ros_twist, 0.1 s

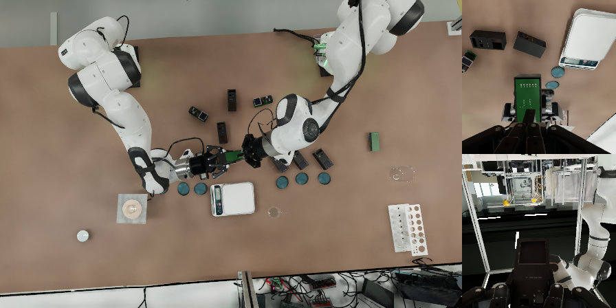R 460 -23 267, -14 95 29, -99 -15 1, 41. L 460 12 316, 9 -57 -82, 99 17 -1, 0. Camera 584 -39 1525, -11 1 -99, 7 100 0

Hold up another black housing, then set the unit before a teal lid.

right_twist: {linear: {x: 0.000, y: 0.000, z: 0.000}, angular: {x: 0.00, y: 0.00, z: 0.00}}
right_gripper: {position: 0.001}
left_twist: {linear: {x: -0.001, y: 0.004, z: -0.001}, angular: {x: 0.00, y: 0.00, z: 0.00}}
left_gripper: {position: 0.000}
